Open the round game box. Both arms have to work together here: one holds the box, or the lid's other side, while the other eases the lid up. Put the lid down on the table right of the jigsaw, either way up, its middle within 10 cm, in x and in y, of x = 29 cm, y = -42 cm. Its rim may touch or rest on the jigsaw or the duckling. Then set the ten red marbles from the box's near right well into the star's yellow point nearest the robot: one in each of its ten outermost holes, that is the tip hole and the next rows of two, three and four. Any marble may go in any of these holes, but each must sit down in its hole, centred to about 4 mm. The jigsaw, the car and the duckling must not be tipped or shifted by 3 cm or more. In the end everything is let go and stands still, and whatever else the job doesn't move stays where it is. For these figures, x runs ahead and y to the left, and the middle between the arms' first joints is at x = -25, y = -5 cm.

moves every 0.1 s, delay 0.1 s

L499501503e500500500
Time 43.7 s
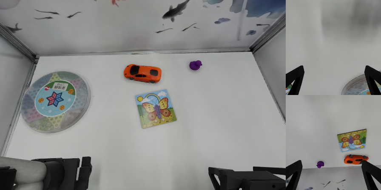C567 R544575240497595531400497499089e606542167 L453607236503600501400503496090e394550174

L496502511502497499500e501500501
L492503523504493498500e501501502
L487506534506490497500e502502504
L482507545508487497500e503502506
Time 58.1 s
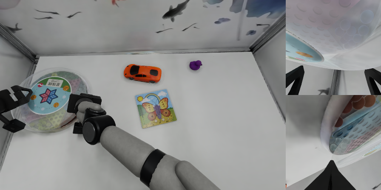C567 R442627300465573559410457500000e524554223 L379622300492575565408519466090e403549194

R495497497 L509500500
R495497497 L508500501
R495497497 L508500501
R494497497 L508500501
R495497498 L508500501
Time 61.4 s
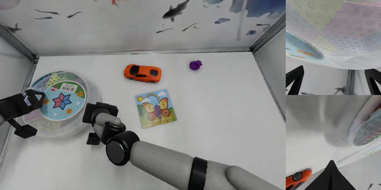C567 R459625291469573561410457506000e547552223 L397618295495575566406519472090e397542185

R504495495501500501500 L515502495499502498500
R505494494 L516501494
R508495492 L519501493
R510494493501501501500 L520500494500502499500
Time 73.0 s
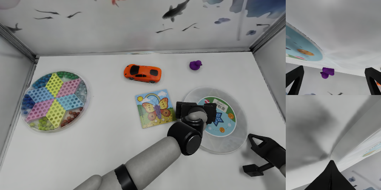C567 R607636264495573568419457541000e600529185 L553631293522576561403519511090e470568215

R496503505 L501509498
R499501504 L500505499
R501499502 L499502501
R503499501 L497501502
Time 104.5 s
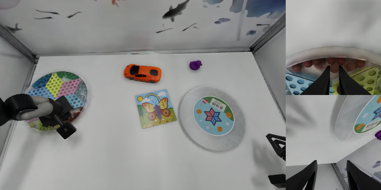C567 R613619260492572569419455537044e603518175 L425634280501600501425501434013e411547203

L497481501
L497485501
L493490499500491501500
L489495496500484501500
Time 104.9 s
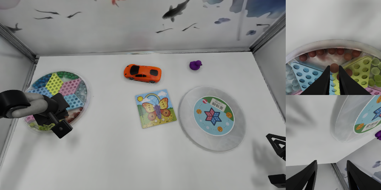C567 R613619260492572569419455537044e603518175 L425629281501600501428502431013e409544201

L489497496499488501500
L488497496499489501500
L490498496500487500500
L490499495500488501500
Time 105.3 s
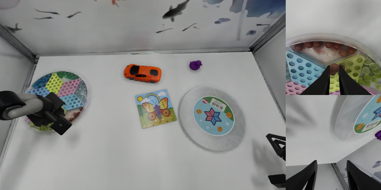C567 R613619260492572569419455537044e603518175 L421628280501600502441502419013e406542199

L490500495499489501500
L493500495499489500500
L492500495499489500500
L492500495499492500500
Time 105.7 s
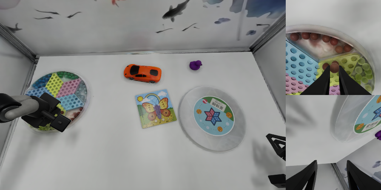C567 R613619260492572569419455537044e603518175 L419627279500600502452502412013e405541197

L493501495499492500500
L495501495499492500500
L495501495499492500500
L494501495499492500500
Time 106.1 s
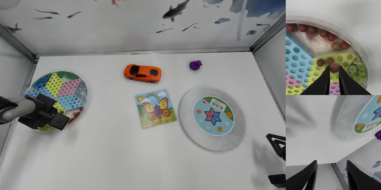C567 R613619260492572569419455537044e603518175 L416627278500600502462502407013e404540195

L494501496499492500500
L496501496499495500500
L498503497
L500504497
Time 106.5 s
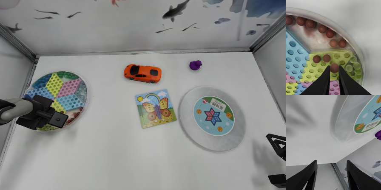C567 R613619260492572569419455537044e603518175 L415628277500600501468501405013e403540195

L500506498
L499506498
L499506499
L501505500
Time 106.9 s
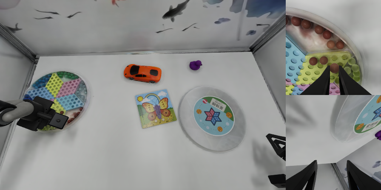C567 R613619260492572569419455537044e603518175 L414630276500600501469501405013e403540195

L500504500
L500502500
hold
hold
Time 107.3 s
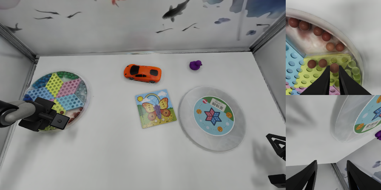C567 R613619260492572569419455537044e603518175 L414631276500600500469500405013e404541195

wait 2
L499502500
L499504500
L500505500
L501506499
L501505499
L501504499
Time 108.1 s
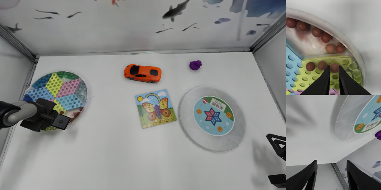C567 R613619260492572569419455537044e603518175 L414633276500600500470500405013e404542195

L501502500500500500504
hold
hold
hold
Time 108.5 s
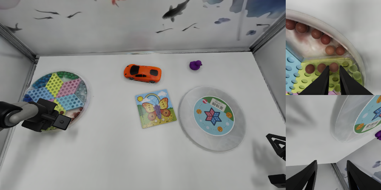C567 R613619260492572569419455537044e603518175 L415633276500600500469500405015e404542195

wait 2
L499498499
L498496498
L498492499
L499489500
L503490500500500500508
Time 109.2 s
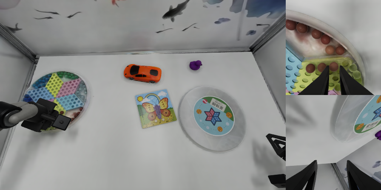C567 R613619260492572569419455537044e603518175 L415632276500600501469501405015e404542195

L506493500500500500508
L509496499499500500505
L508498499
L506497500
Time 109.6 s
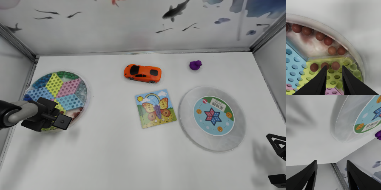C567 R613619260492572569419455537044e603518175 L416630276499600501469501405023e404541195

L505497500500500500495
L507498499500500500495
L507499500
L507498500
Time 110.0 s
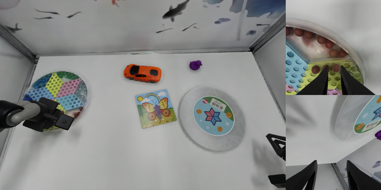C567 R613619260492572569419455537044e603518175 L418630276499600501469501405018e404541195

L507498501
L507498500
L506498500
L504500500
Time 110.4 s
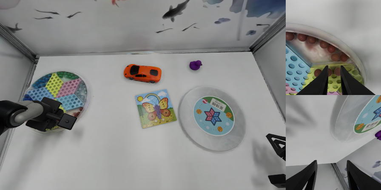C567 R613619260492572569419455537044e603518175 L420630276499600501469501405018e404541195

L502502500
L502503500
L501504500
L499505500
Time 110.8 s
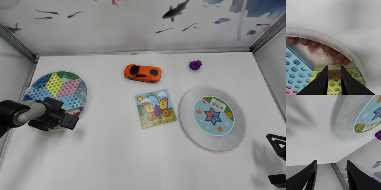C567 R613619260492572569419455537044e603518175 L422631277500600501469501405018e404542196

L499506499
L501504499
hold
hold
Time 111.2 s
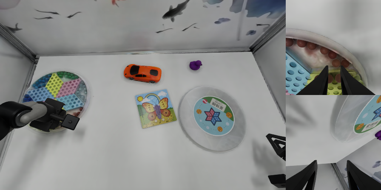C567 R613619260492572569419455537044e603518175 L422633276500600501469501405018e405543196

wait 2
L500502500
L501505500
L500507499
L500506499
L500504500
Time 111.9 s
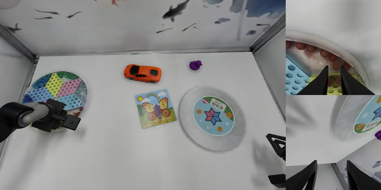C567 R613619260492572569419455537044e603518175 L421635276500600501469501405018e405544196

L502503502
L502503502
L502503501
L500503501
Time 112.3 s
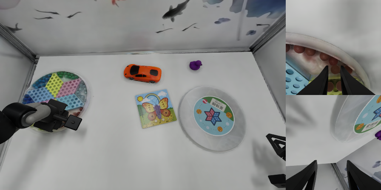C567 R613619260492572569419455537044e603518175 L422636277499600500469500405018e406545197

L500503501
L501502501500500499492
L501500500500500499492
hold
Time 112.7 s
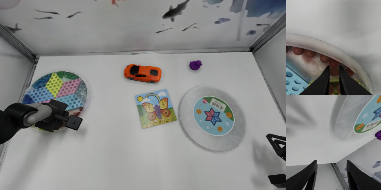C567 R613619260492572569419455537044e603518175 L422637277500600500469500405013e406545197

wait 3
L499498500
L498496499
L499491499
L499486500
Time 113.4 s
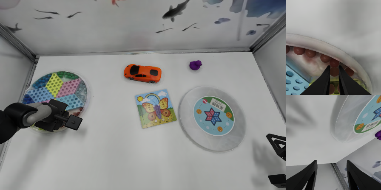C567 R613619260492572569419455537044e603518175 L422636277500600501469501405013e406544197

L498483500
L498481500
L497485500
L493491497
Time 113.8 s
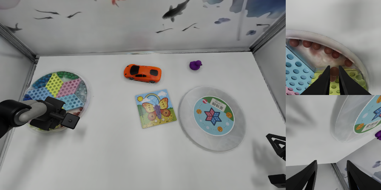C567 R613619260492572569419455537044e603518175 L422630278501600502468502405013e404542195

L490496493
L489497492
L490498493
L495498495
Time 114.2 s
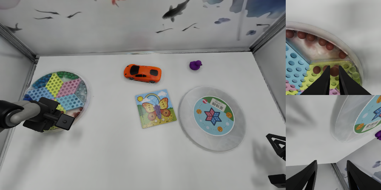C567 R613619260492572569419455537044e603518175 L419629275500600501469501405013e403540194

L495499495
L495499495
L494499495
L495500494
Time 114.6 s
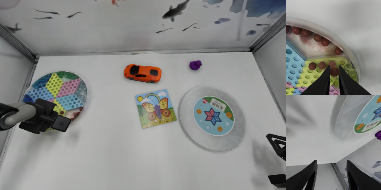C567 R613619260492572569419455537044e603518175 L417628274500600501469501405013e402539193

L496500495
L496500495
L496500496
L496501495
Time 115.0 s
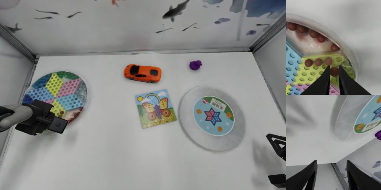C567 R613619260492572569419455537044e603518175 L415628273500600502469502405013e401538192

L498503496
L500505496
L501507497
L501507498
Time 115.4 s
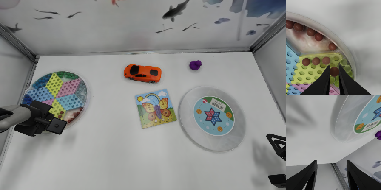C567 R613619260492572569419455537044e603518175 L415629272500600502469502405013e401538191

L500507498
L501506498
L500505499
L500503499
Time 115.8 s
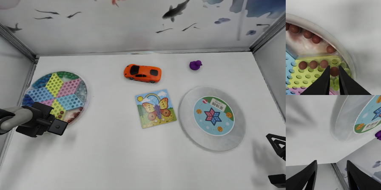C567 R613619260492572569419455537044e603518175 L414630272501600501470501405013e401539191

hold
hold
hold
L501503499
L502505498
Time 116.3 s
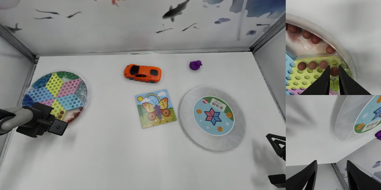C567 R613619260492572569419455537044e603518175 L414631272500600501469501405013e401539192

L502506498
L501507498
L501506499
L500505499
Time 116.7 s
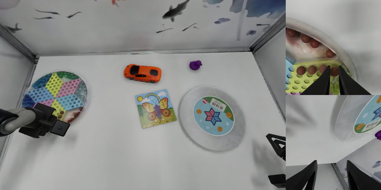C567 R613619260492572569419455537044e603518175 L415633272501600501469501405013e402540192

L499502500499500501504
hold
hold
hold
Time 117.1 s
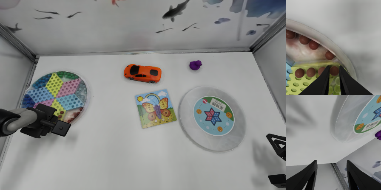C567 R613619260492572569419455537044e603518175 L415633272500600501469501405015e402540192

hold
hold
L499498499
L498497498
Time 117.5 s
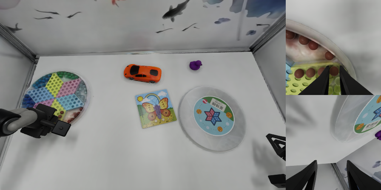C567 R613619260492572569419455537044e603518175 L415634271500600500469500405015e402540192

L498492498
L499488499
L502489504499499495508
L506492507497499490508
L506496507497500490505
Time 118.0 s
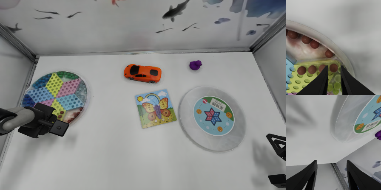C567 R613619260492572569419455537044e603518175 L415630272505600499469500405022e402540193

L510499505496500490496
L512502503496500490500
L510502504497500491500
L509500504497501492500
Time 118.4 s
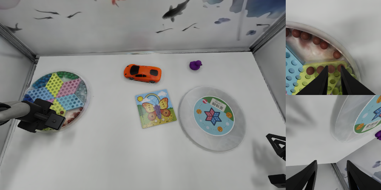C567 R613619260492572569419455537044e603518175 L418630275517598495469500405018e404543195

L508500503497500493500
L508500503498500493500
L507501502498500493500
L507501502498500494500
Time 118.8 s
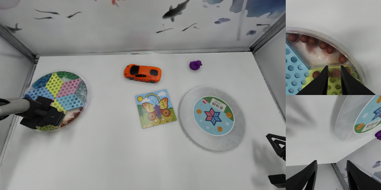C567 R613619260492572569419455537044e603518175 L420630276526596492469500405018e406545198

L507501502498500494500
L508500503498500494500
L505502502499500496500
L505504500
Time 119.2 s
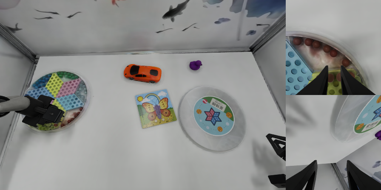C567 R613619260492572569419455537044e603518175 L422630277531594490469500405018e408548200

L504505499
L503505499
L502505499
L502505500
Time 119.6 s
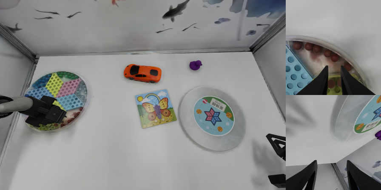C567 R613619260492572569419455537044e603518175 L423631277532594489469500405018e409549200

L501505500
L501502500
hold
hold
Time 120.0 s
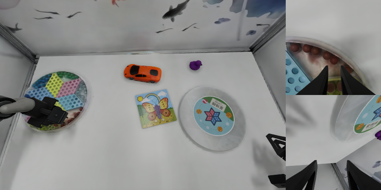C567 R613619260492572569419455537044e603518175 L423633277532594489469500405018e409550200

hold
L501503501
L503506502
L503507501
L504506500
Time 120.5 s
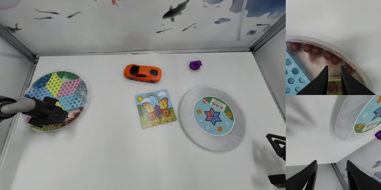C567 R613619260492572569419455537044e603518175 L424634277532594490469500405018e409550201

L503504501
L503503502
L504502503
L504502503
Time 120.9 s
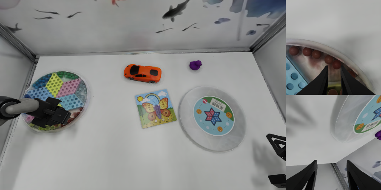C567 R613619260492572569419455537044e603518175 L425636277532594490469500405018e410551201

L503502503
L503502503
L502501502500500500492
L501500500500500500492
